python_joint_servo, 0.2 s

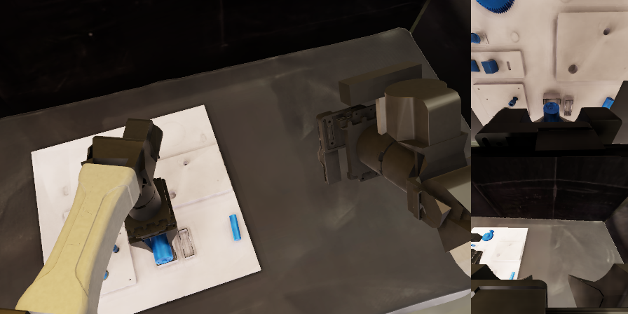R joints 0 72 71 -41 0 0, 339 -252 223, 75 0 -66, -1 -100 0, 74. L joints -25 130 112 -76 1 -24, 341 70 56, -6 1 -100, -2 -100 -1, 29. Camera 139 -5 766, 41 -14 -90, -33 -94 0
right.servo_j([-0.008, 1.261, 1.247, -0.708, 0.000, 0.001])
right.gripper.move(0.074)
left.servo_j([-0.433, 2.263, 1.962, -1.329, 0.018, -0.411])
left.gripper.move(0.029)

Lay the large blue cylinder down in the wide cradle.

left.servo_j([-0.429, 2.273, 1.939, -1.284, 0.010, -0.408])
left.gripper.move(0.000)
